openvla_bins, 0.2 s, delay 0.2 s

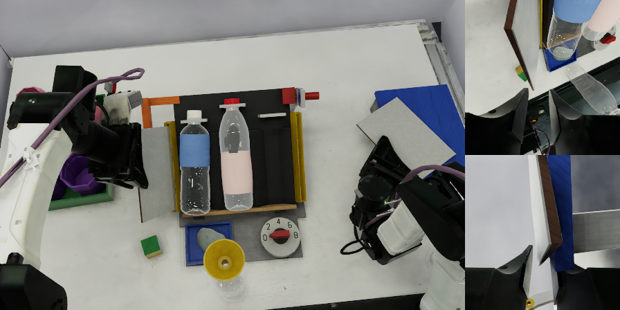R 333 -19 908, 56 -68 48, -7 53 84, 24. L -179 45 763, 40 27 88, 91 -4 -40, 30. Camera 888, -2 -43 -90

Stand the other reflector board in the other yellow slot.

128 127 127 128 128 127 0 128 128 128 128 128 128 88
